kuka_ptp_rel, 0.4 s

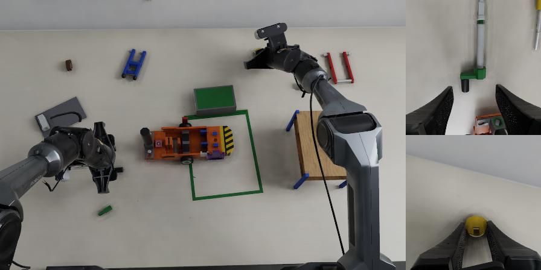R joints 7 149 -114 32 18 -41, 636 -187 16, 67 25 -69, 35 -94 0, 30. L joints -13 101 -45 -7 32 -104, 289 223 47, 17 -7 -98, 98 10 16, 59. Camera 3 3 850, 41 -1 -91, -2 -100 0

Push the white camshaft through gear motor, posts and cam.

R: GRIP(0.0)
L: PTP_REL {A1 -0.03, A2 2.40, A3 0.60, A4 -0.64, A5 -2.92, A6 0.71}
L: GRIP(57.5)
